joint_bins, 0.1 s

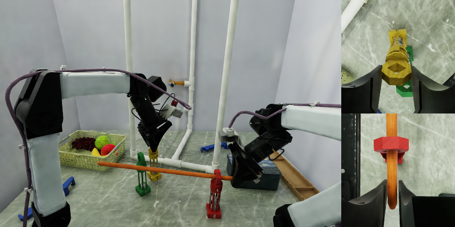R joints 7 61 47 -71 -46 -82, 148 -188 134, -1 72 -69, 100 2 1, 12. L joints -41 96 89 -61 6 19, 274 73 177, 24 -33 -92, -85 -52 -4, 38. Camera -321 -11 520, 94 3 -35, 3 -100 0

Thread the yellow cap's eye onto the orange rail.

128 128 128 128 128 128 0 135 125 126 125 131 140 0
